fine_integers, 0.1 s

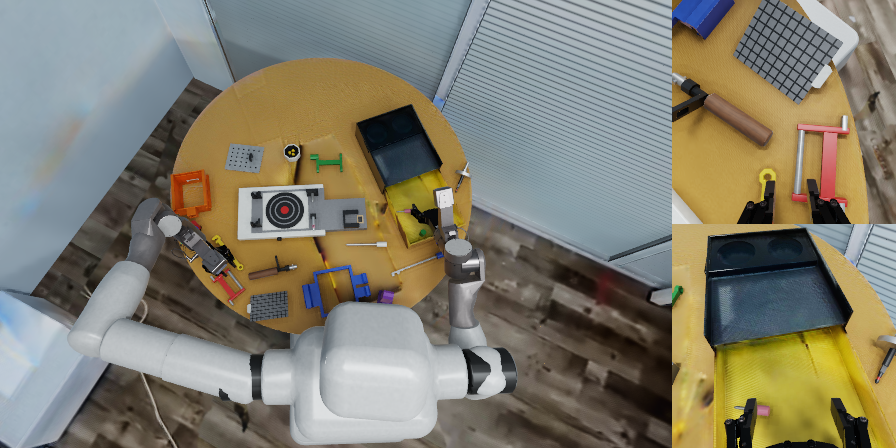R 461 -236 97, 79 11 -61, 15 -99 1, 70. L 288 370 58, -35 -39 -85, -73 69 -2, 29. Camera 38 52 1227, 31 -1 -95, -2 -100 0
46137,-23616,9693,-27589,-2185,-13682,7020,28837,36983,5801,10343,-24150,3116,2852

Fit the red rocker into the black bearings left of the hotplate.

46137,-23616,9693,-27588,-2185,-13682,7020,28291,37060,5293,9801,-24384,2581,2820
